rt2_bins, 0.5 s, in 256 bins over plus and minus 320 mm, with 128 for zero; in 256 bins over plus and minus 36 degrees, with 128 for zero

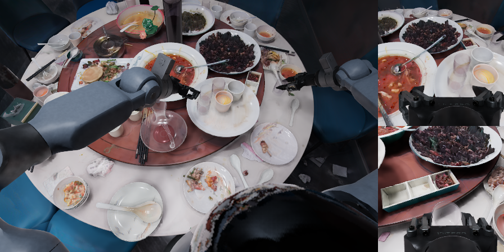R 503 -627 120, 63 26 -73, 38 -93 0, 54. L 563 -178 266, 33 -64 -69, -88 -47 0, 93. Camera 91 48 886, 45 -21 -87, -43 -90 0

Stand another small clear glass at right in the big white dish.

0 115 164 160 128 129 166 164 157 169 140 122 125 133 22
